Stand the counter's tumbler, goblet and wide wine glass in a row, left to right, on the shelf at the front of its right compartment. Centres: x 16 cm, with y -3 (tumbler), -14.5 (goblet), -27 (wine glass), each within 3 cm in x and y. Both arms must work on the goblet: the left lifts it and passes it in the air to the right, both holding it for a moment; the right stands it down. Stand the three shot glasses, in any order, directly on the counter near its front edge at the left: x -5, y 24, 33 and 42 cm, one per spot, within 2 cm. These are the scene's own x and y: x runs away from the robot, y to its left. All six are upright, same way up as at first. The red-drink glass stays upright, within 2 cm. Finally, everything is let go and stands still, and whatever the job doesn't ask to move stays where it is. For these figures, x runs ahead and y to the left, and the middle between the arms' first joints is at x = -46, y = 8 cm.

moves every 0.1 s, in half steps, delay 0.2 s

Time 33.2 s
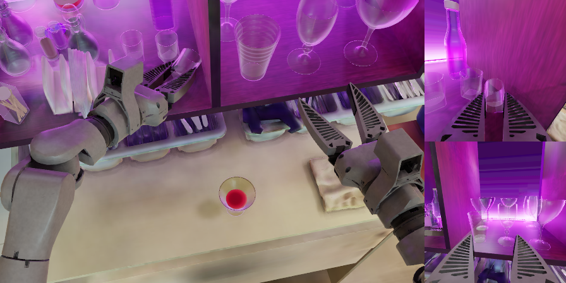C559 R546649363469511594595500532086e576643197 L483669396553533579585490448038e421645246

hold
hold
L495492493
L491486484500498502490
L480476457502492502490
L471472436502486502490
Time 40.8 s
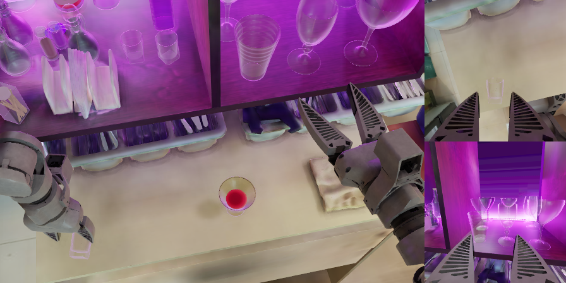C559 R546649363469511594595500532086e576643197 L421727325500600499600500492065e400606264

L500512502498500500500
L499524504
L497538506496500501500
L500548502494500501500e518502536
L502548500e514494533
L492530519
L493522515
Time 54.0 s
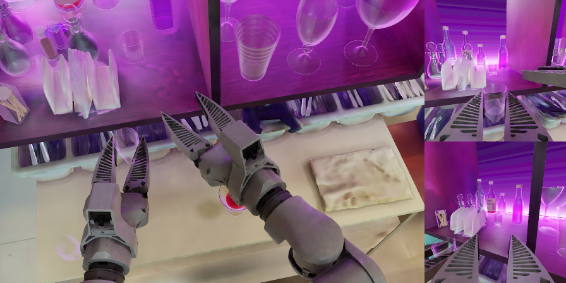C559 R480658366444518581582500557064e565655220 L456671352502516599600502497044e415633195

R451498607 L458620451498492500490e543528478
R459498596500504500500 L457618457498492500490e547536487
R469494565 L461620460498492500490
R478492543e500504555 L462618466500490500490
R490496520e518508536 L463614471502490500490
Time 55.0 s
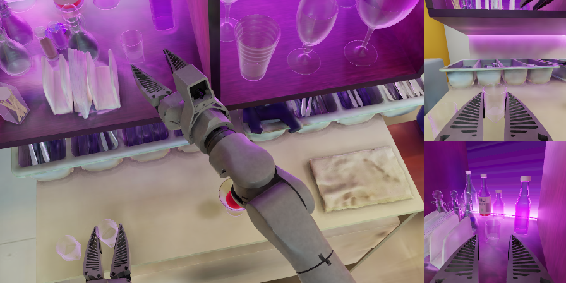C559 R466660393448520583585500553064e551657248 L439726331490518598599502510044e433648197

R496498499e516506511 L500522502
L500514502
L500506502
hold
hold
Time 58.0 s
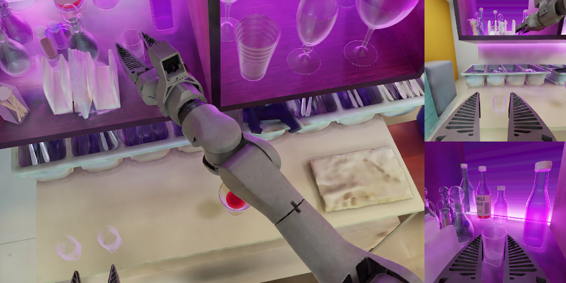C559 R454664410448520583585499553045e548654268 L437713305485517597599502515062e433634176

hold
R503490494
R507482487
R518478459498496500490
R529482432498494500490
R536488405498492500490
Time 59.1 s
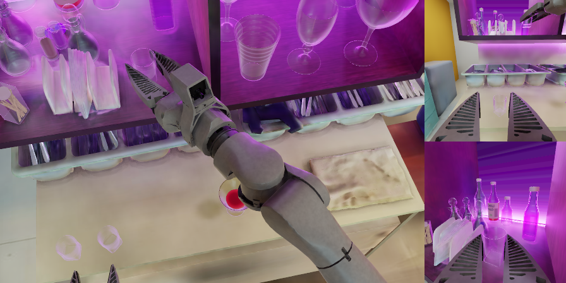C559 R463653384441518579580500560045e563660251 L437713305485517597599502515062e433634176

R510562384498488498490
R506578393498488498490
R501598411498488498490
R496610424498490498490
R493620438498492498490
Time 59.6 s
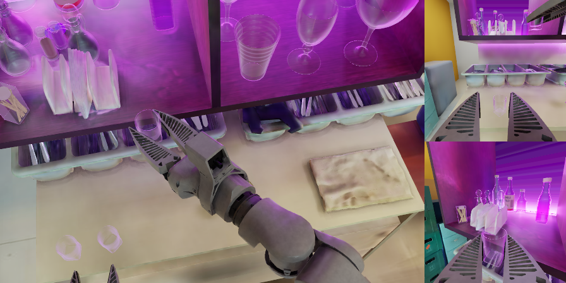C559 R465664356433518572573500568045e578660232 L437713305485517597599502515062e433634176

R490622445500492498490
R490624455500492498490
R489624459500492498490e485500495
R488622465500494498490e471504503
R485616471500494500490
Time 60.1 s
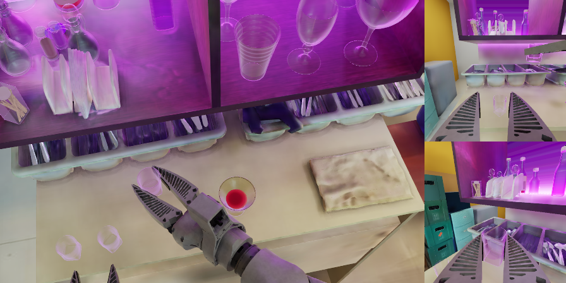C559 R462694342428519566568500574045e583659227 L437713305485517597599502515062e433634176

R483612472
R484610477502496498490
R487592485
R489572494502496500490
R491548496
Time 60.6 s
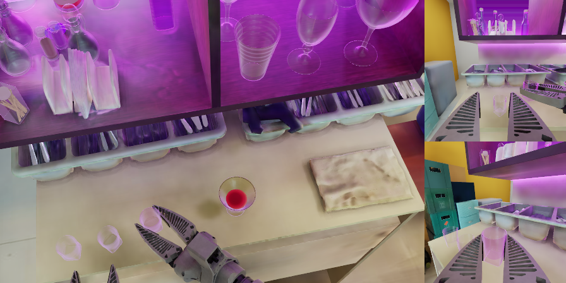C559 R460723335425520564565500576045e574660232 L437713305485517597599502515062e433634176

R492532499
R492516500
R494510501
R496504499
R496502497
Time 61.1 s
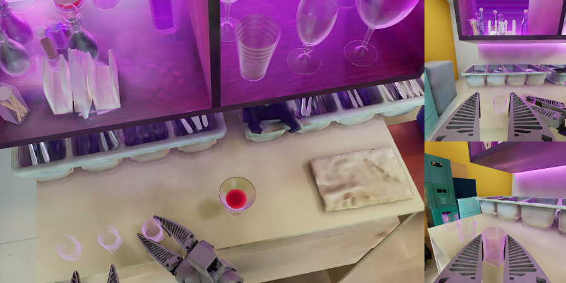C559 R459734334424520563564500577045e565661240 L437713305485517597599502515062e433634176

R496502497
R496502497
hold
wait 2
R498502498500500498521
R500502498500500498521
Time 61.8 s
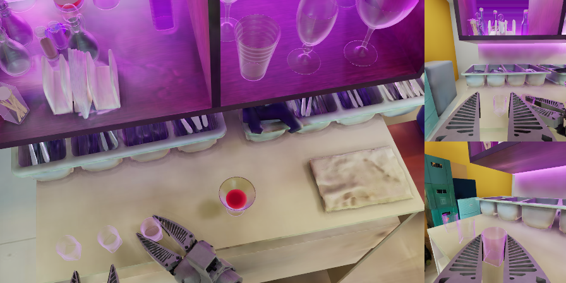C559 R458734334424519563564500577045e564661241 L437713305485517597599502515062e433634176

R500502498500500500517
hold
R510496490
R519492485
R548490460
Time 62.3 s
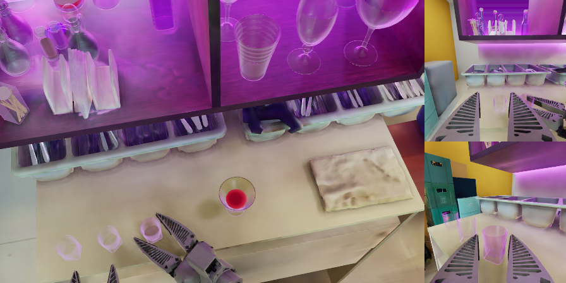C559 R458734334424519563564500577064e566660239 L437713305485517597599502515062e433634176

R570484444
R583480436
R583476436
R562482453
R542492469
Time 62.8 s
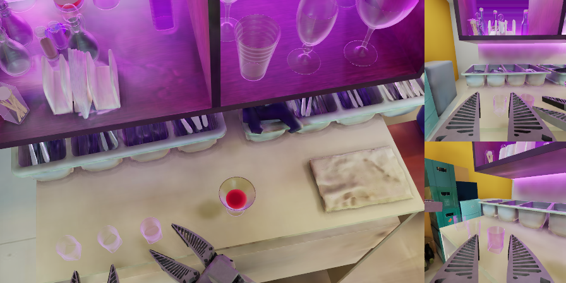C559 R468728325424518563564500577064e579660229 L437713305485517597599502515062e433634176

R524498490
R514504501
R509504506
R509504508
R509504508
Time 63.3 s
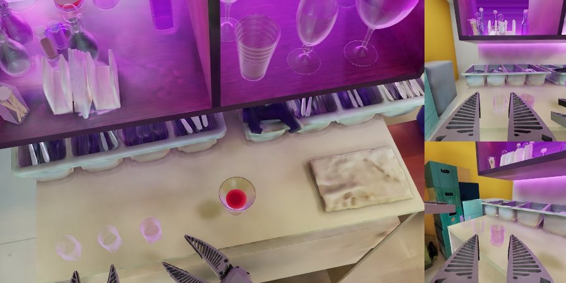C559 R476725317424519562563499578064e588656221 L437713305485517597599502515062e433634176

R509504508
R507502503
R506502503
R504502503
hold
hold
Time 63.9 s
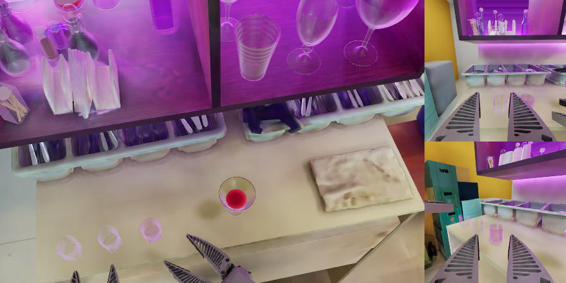C559 R477725318424519562563500577064e588656221 L437713305485517597599502515062e433634176

hold
hold
hold
hold
hold
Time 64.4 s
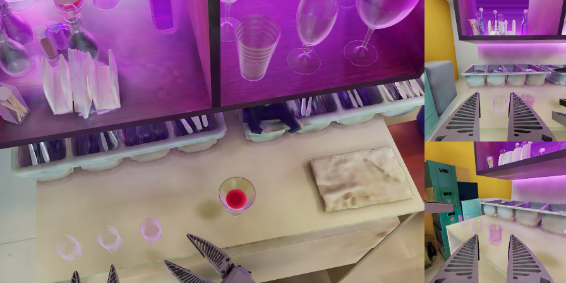C559 R477725318424519562564500577064e588656221 L437713305485517597599502515062e433634176

hold
hold
hold
hold
hold
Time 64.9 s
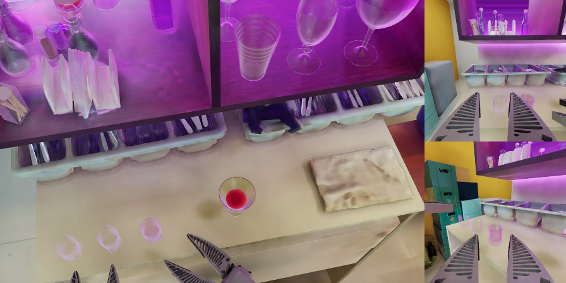C559 R477725318424519562564500577064e588656221 L437713305485517597599502515062e433634176

hold
hold
hold
hold
hold
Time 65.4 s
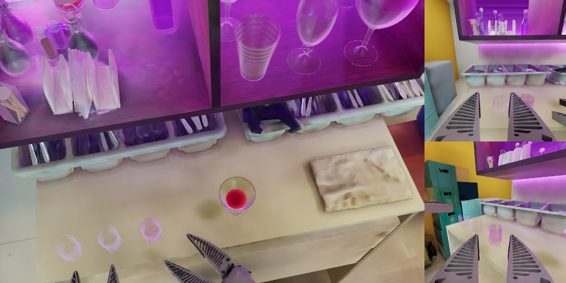C559 R477725318424519562564500577064e588656221 L437713305485517597599502515062e433634176

done
